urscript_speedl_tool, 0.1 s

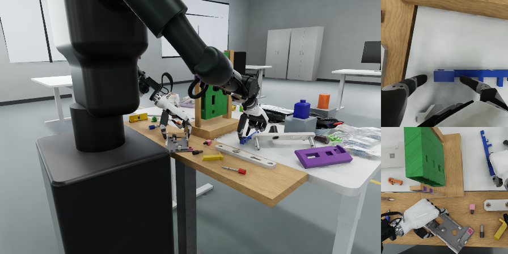R 203 318 893, -21 97 15, 60 1 80, 47, tips -2 102 205, -4 169 213, -13 120 143, -34 125 145, -52 130 146. L -56 322 910, 3 86 -50, 100 0 6, 81, tips 10 84 207, 12 185 215, 20 120 144, 41 126 145, 59 131 145. Camera 348, 0 30 95, 100 1 0

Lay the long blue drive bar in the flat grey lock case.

speedl(in_tool([-0.003, 0.005, 0.023, 0.00, 0.00, 0.00]), a=5) # right
rq_move(147) # right
set_thumb([0.000, 0.000, 0.000]) # right
set_index([0.000, 0.000, 0.000]) # right
set_middle([0.000, 0.000, 0.000]) # right
set_ring([0.000, 0.000, 0.000]) # right
set_little([0.000, 0.000, 0.000]) # right
speedl(in_tool([0.000, 0.000, 0.000, 0.00, 0.00, 0.00]), a=5) # left
rq_move(169) # left
set_thumb([0.000, 0.000, 0.000]) # left
set_index([0.000, 0.000, 0.000]) # left
set_middle([0.000, 0.000, 0.000]) # left
set_ring([0.000, 0.000, 0.000]) # left
set_little([0.000, 0.000, 0.000]) # left
